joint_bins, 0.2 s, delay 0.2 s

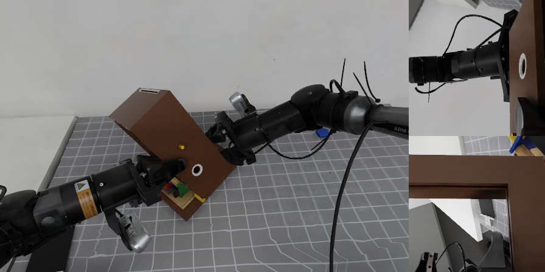R joints 25 107 -72 71 57 -9, 312 40 202, -4 86 -51, -16 -51 -85, 53. L joints -13 61 -25 77 -46 89, 231 93 278, 53 -82 -19, 69 56 -46, 6. Camera 11 38 597, 66 2 -75, 0 -100 -3

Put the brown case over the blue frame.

130 130 128 129 126 127 137 128 128 128 128 128 128 0
